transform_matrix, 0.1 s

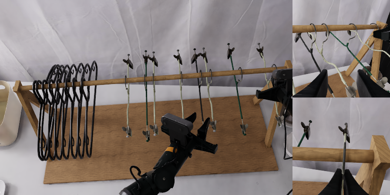R 585 -290 334, 90 15 -40, 16 -99 0, 2. L 424 -58 345, 87 -47 -14, -45 -88 17, 36. Camera 10 -1 1075, 55 12 -83, 10 -99 -8
right matrix: 0.396 0.163 0.904 0.585 0.063 -0.987 0.150 -0.290 0.916 -0.003 -0.401 0.334; gripper: 0.002
left matrix: 0.206 -0.448 0.870 0.424 0.088 -0.877 -0.472 -0.058 0.975 0.174 -0.141 0.345; gripper: 0.036

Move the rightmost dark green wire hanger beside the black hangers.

right matrix: 0.399 0.167 0.902 0.586 0.065 -0.986 0.153 -0.303 0.915 -0.003 -0.404 0.334; gripper: 0.000
left matrix: 0.173 -0.402 0.899 0.417 0.080 -0.904 -0.420 -0.088 0.982 0.145 -0.125 0.338
